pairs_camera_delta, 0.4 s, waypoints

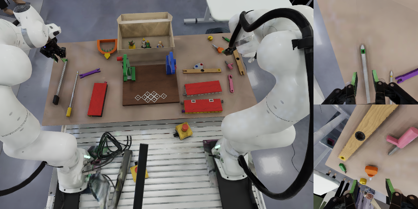R 425 -339 1119, -22 -6 97, -66 74 -11, 64. L -567 -262 1094, 1 43 90, 100 -2 0, 34. Camera 939, -1 -43 -90

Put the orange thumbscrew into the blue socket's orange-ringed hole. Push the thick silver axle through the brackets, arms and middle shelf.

R: position x=-13 y=-2 z=+52 rotation rx=+0.1 ry=+2.2 rz=+5.2 grip=-1 | L: position x=+2 y=+22 z=+48 rotation rx=-0.4 ry=+0.4 rz=-0.1 grip=+1
